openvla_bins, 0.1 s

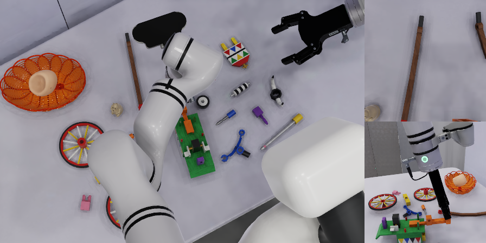R 201 -153 1147, -85 36 39, -23 -91 34, 64. L -15 -74 1222, -7 8 99, 94 -33 10, 21. Camera 1205, 0 -33 -94

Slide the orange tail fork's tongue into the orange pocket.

128 128 128 128 128 128 255 129 131 128 128 128 128 0
